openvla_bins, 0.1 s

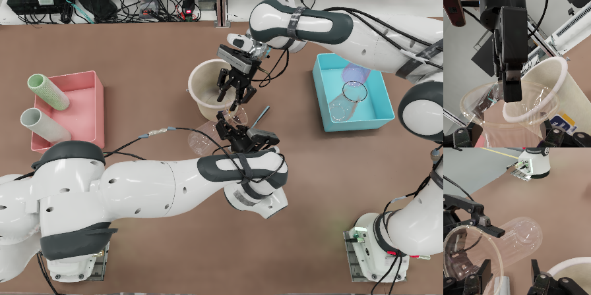R 16 -146 921, -43 79 45, -70 -60 40, 53. L 20 -101 922, -37 -79 49, 72 9 69, 71. Camera 1057, -2 -35 -94

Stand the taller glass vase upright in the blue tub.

128 128 128 128 128 128 155 128 128 128 128 128 128 90
